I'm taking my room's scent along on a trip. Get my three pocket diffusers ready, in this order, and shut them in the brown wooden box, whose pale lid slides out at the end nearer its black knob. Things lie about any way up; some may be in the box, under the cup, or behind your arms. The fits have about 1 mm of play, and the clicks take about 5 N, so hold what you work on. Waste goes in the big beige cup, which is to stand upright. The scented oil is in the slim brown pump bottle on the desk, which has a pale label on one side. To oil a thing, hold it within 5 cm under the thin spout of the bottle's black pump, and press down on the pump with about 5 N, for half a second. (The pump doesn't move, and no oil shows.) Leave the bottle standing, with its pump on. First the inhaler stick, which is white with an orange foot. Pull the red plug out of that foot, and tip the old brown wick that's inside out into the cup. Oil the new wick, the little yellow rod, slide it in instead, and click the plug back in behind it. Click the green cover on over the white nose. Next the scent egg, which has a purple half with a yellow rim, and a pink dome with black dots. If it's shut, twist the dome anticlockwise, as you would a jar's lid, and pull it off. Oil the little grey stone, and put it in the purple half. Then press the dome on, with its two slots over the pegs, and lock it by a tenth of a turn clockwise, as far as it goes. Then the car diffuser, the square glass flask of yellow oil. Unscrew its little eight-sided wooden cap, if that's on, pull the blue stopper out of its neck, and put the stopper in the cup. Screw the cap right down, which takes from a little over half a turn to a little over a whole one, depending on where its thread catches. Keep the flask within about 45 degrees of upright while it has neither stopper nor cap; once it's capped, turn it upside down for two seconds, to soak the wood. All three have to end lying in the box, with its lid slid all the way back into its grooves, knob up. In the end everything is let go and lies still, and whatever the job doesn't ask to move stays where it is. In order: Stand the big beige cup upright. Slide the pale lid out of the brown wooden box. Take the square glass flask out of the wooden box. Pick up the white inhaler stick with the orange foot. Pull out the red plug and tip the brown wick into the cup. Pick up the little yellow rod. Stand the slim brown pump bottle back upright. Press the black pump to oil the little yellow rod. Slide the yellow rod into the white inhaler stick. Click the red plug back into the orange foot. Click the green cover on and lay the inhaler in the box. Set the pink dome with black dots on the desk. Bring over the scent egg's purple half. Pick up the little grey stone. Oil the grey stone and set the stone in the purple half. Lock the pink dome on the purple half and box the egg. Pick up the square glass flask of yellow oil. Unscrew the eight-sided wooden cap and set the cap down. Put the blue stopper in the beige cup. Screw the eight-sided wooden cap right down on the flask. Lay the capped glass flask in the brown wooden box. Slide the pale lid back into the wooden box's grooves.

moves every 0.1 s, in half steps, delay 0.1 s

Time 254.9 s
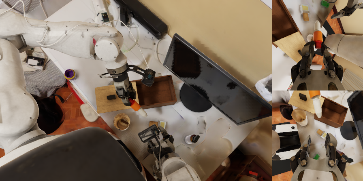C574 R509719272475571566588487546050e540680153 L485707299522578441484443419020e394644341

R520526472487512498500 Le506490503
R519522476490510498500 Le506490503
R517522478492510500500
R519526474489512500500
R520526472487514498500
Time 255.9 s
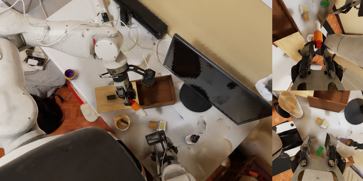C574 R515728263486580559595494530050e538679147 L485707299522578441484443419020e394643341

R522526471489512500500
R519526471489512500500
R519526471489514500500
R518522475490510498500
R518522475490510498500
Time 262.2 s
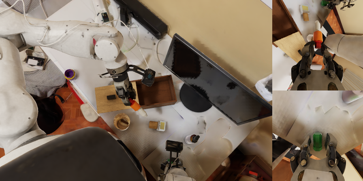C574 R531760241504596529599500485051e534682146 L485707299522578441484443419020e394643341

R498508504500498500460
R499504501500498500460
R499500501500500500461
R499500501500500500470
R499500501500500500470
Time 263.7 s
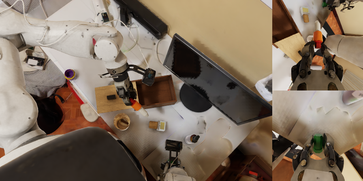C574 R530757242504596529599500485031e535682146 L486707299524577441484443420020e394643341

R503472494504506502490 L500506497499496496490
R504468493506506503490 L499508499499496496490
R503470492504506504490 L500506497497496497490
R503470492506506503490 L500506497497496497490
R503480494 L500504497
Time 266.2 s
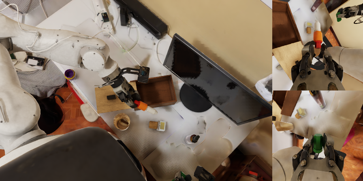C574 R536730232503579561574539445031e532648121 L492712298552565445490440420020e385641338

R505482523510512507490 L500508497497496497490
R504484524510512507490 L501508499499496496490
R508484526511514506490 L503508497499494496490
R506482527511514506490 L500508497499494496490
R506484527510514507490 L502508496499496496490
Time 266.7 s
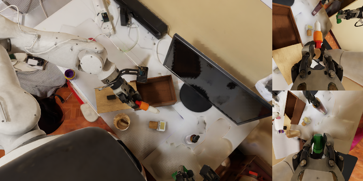C574 R538726238506574567564549440031e532650121 L494712297558561447491440421020e384641338

R504488518507510504490 L500506497
R505486520508510506490 L500506497497496497490
R505484523510512507490 L502506496499494496490
R506484527511514506490 L500508494497496497490
R508486526510514507490 L502506496497496497490
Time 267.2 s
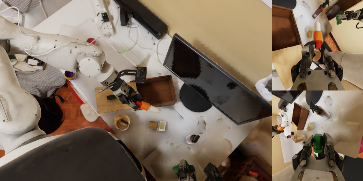C574 R539723244510569572554557438031e532654122 L494713297563558449492439421020e383642337

R504490518508510506490 L500506497
R507490519507510504490 L500508497500496497490
R505490523508510506490 L503508497499496496490
R506488530508512506490 L500508494497496497490
R506490530508514506490e490546513 L502506496497496497490
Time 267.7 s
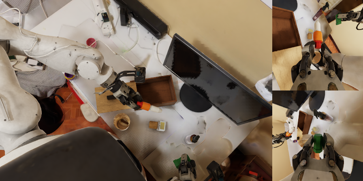C574 R540720249513565575545564437031e531660124 L495714297567556450492439421020e383642337

R505488531511512506490 L500506497499496496490
R505492528508510506490 L500508497499496496490
R505496528507510507490 L500508494
R505494531508510506490 L502506496499496499490
R505494531507512504490 L503504497499496496490
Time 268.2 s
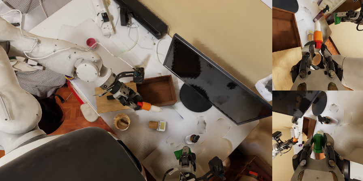C574 R541718257517560578535570438031e529670128 L496715297570553452493438422020e383643337

R505494531507510504490 L500506494
R504494533508510506490 L500506494497498497490
R504498518506508503490 L502504496
R502498520506506503490 L500506497499498499490
R504500524506506503490 L501506499500496497490
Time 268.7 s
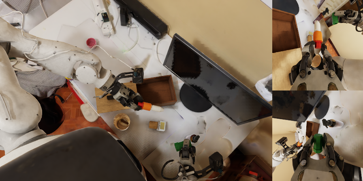C574 R542718263522556580527575440031e527679133 L497715296573550454493437422020e383643337

R504500530507508504490 L500508497
R504498530507508504490 L500506494499498499490
R504498530506508506490 L503504494
R504498530506510506490 L502506496499498499490
R505498531507510504490 L502506496497496497490
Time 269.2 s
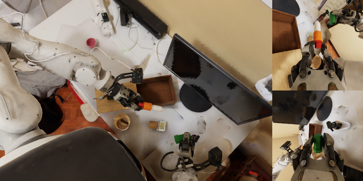C574 R542718270525553581520579442031e525686139 L498716296575548455494437422020e383644337

R501500524506506503490 L500506497
R504500524504506502490 L500506497499498499490
R504500527506508503490 L501506499
R504500530507508504490 L500508497499498499490
R504500530504508504490e498516530 L503506497500496497490
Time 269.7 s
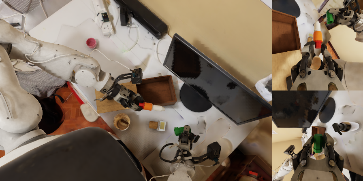C574 R543718277529550581514582444031e522692146 L498716296578546457494437423020e383644337

R505500531506508503490e499514531 L502506496
R502498531506508503490 L500506494499498499490
R504500530506508506490 L502504496497498497490
R502500528507506504490 L502506496497498497490
R502500528506508503490 L502506496500496497490
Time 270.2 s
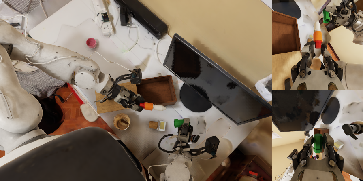C574 R543718284532548582507585448031e520697154 L499717296580543459495436423020e383645337

R502500528506508503490 L502506496500496497490
R499498528506506503490 L500506494
R502500526504506504490 L500506494497498497490
R501500524504506504490 L502504496
R502500520506506503490 L502506496499498499490
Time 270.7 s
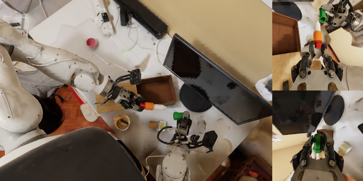C574 R543718291535546582501587451031e517701160 L500717296582541461495436423020e383646336

R502500517504506502490 L503506497
R501500516501506501490e504502516 L500506497499498499490
R497500514501504501490e505500514 L499504499
R495498513503502500490 L497506497
R496500510 L499504499
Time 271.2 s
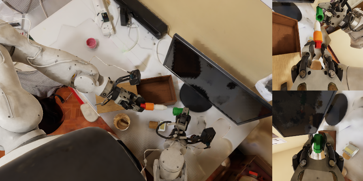C574 R543718295538544581498588453031e516702165 L500718296584539462495436424020e384647336

R497500508501502501490
R497500508503504503490
R497498508
R496500507
R494502503
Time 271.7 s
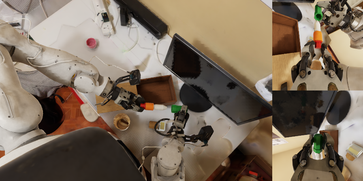C574 R541718297539543581496589455031e514703167 L500718296584539462495436424020e384647336

R493502501
R492500500
R490500501
R489498500
R489498500
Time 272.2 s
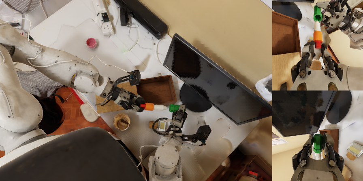C574 R539719298539543581496589454031e513703168 L500718296584539462495435424020e384647336

R493498498e509496497
Re510496499
R503496500
R503496500
hold
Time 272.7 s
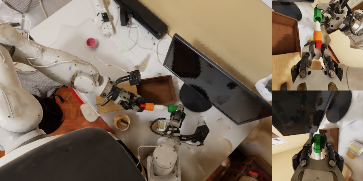C574 R538719298539544581496589454031e514703168 L500718296584539462495435424020e384647336

hold
R499502501503500503490
R494506503501500507490
R486510503498500507490
R479508501
R473504501
R469502502
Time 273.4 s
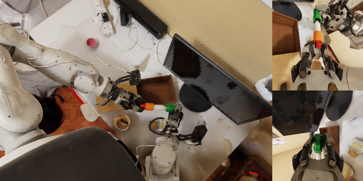C574 R535720298537544581493589455031e512704168 L500718296584539462495435424020e384647336

R467498504
R466500502
R466498502
R466500502e496502501
R477500502e503500500
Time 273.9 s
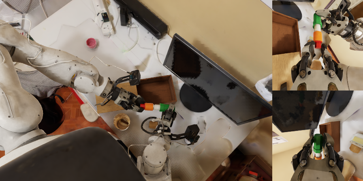C574 R528719299538545581493589455031e509705169 L500718296584539462495435424020e384647336

R483498502
R484498501
R482498501
R482500501
R483500502
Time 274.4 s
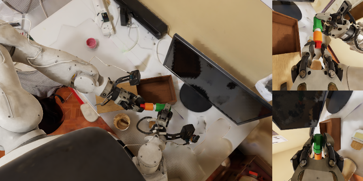C574 R524719299538544581493589455031e509705170 L500718296584539462495435424020e384647336

R483498502
R484498501
R487500501e506498500
R492500500e507498499
R493498501
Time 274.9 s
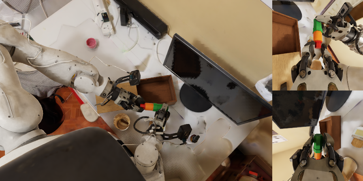C574 R522719299538545581493589454031e508706170 L500718296583539462495435424020e384647336

R494498503
R494500503
R494500500
R494500500
R494500503
R494500503
R494500500
R494500500
R496500501
R494500503
R496500501
hold
R499500501
R500500500
R500500500500498503518
R500500500501498501518
R499498501501500501516
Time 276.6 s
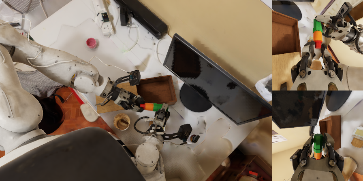C574 R522719299537545582492589455038e509705170 L500718296583539462495435424020e384647336

hold
hold
hold
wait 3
R496496490
R492490480
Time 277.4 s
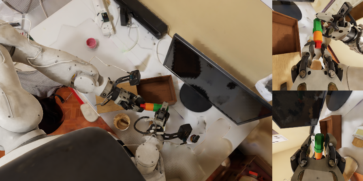C574 R522719299537545582492589455048e509705170 L500718296584539462495435424020e384647336

R489486474e509494478
R489486474e510494479
R490490484
R490490484 L501502501501500501490
R491492479 L501502501503500503490
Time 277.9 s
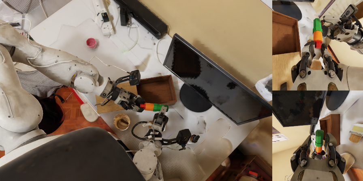C574 R520716294537545582492589455048e509705166 L500718296583540462496436424020e384647336

R488488476 L503500503504500504490
R486488474 L503498503
R492492483
R496498493e514494495 L505504509513500507490
Re518494499 L509510519521500516490
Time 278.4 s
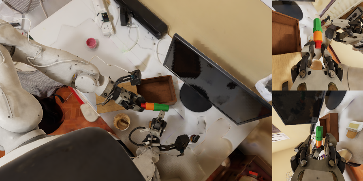C574 R517714289537545581491589455048e509704162 L500719297582544464498438421020e384647337

L515504519525502518490
L517504520526502519490
L515498513520502512490
L515498513518502510490
L512506516521502516490
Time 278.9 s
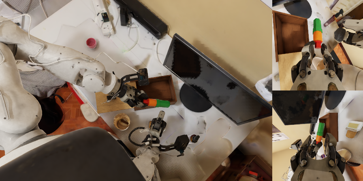C574 R517714289537545581492589455048e511703162 L503722302574562474506456410020e387647338

Re516494502 L515502513518502513490
Re518494502 L514500512518502510490
L511502512518502510490
L511502512515502510490
L510502510513500510490
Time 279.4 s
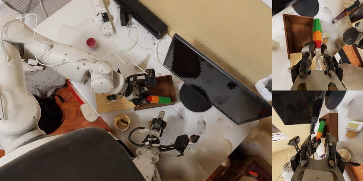C574 R517714289537545582492589455048e513703162 L506724306565574485509472404020e393649340

L507504510513500510490
L507506510513502510490e520516500
L507506510511502509490e518516499
Re516494502 L505504509510500507490
Re518492502 L504506507510500507490
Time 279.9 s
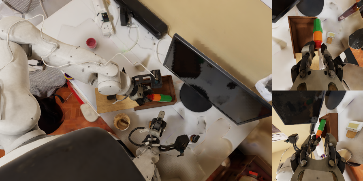C574 R517714289537545582492589455048e513703162 L507725309558581493510484402020e398652340

L505504509508500506490
L503504506506500506490
L503504506507500504490
L504504507508500506490
L503504509510500507490
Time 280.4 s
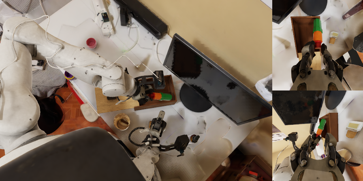C574 R517714289537545582492589455048e515702163 L508726310554584499511491401020e402653341

L504504510510500507490
Re513494502 L505504509510500507490
Re516494502 L505504509510500507490
L505504509508500506490
L503504506504500504490
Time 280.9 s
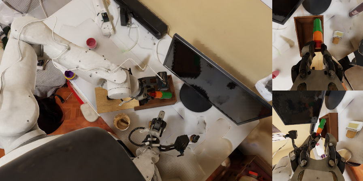C574 R517714289537545582492589455048e517701163 L509726312550587505511499401020e407654341

L500502503
hold
hold
L497502500
L499502501
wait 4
L499510501
L500520500
L499528499
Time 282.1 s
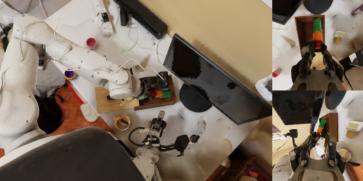C574 R517714289537545582492589455048e517701163 L510728313548587507512502401020e409654341

L497532497
L497532497
L497530497
L497528497
L497526497
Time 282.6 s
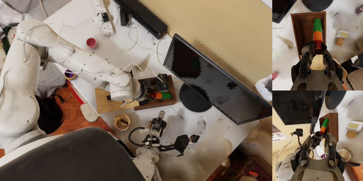C574 R517714289537545582492589455048e517701163 L510734313548587507512502401020e410657341

L497524497
L497522497
L499520499
L499518499
L497516497
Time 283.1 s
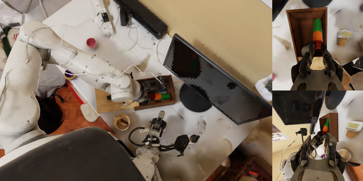C574 R517714289537545582492589455048e517701163 L510739313548587507512502401020e410659340

L497514497
L499514496
L500514497
L497514497
L499512499
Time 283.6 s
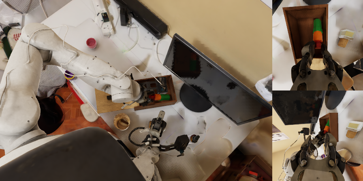C574 R517714289537545582492589455048e517701163 L510742313548587507512502401020e411660339

L499512499
L499512499e496514493
L497512497e494514494
L499510496
L500510497
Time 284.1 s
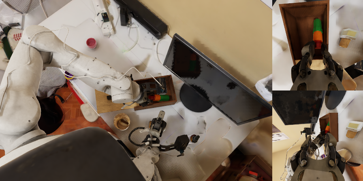C574 R517714289537545582492589455048e517701163 L510744313548588507512502401020e411662339

L499510499
L499512499
L499508499501500499514
L499504496501500499509
L499504496500500500507
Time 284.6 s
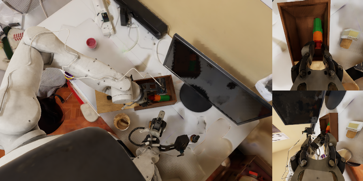C574 R517714289537545582492589455048e517701163 L510746313549587508512502401024e411663338

L497502494
L497502497
L497504497
L497502497
L497502497
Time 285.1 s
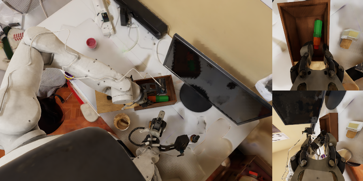C574 R517714289537545582492589455048e517701163 L510746313549587508512502401028e411663338

L497502497
L497502497
L497502497
L497502497
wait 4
L500490500
L500478500
L504468507
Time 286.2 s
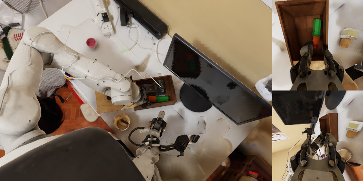C574 R517714289537545582492589455048e517701163 L509746312548587507511502401028e411662338

L510466513
L512466516500498500500
L508476511
L514486517500498500500
L516496523499496501500
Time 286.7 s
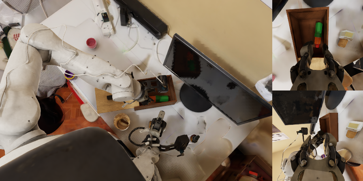C574 R517714289537545582492589455048e517701163 L510740314548588507512502401028e410660339

L522498532
L522498529499496501500
L521498527
L523500527499496501500
L521506527
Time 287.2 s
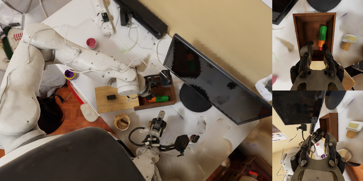C574 R517714289537545582492589455048e517701163 L514740320545589507515500401028e413660339

L521508527499494501500e510514493
L515506522e507514493
L508514509
L503524503
L501530501
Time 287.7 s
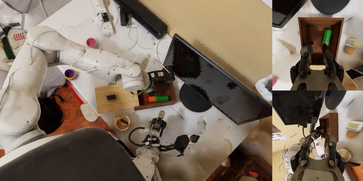C574 R517714289537545582492589455048e517701163 L517743324545589508518500402028e415663338

L500524500
L500522500
L501522501
L500526500
L500522500
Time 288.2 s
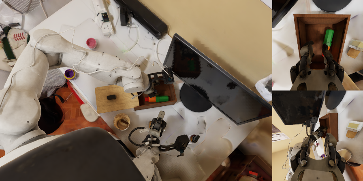C574 R517714289537545582492589455048e517701163 L517749324545589508518500402028e416665337

L500516500
L501516501
L503516500
L500516500
L500514500
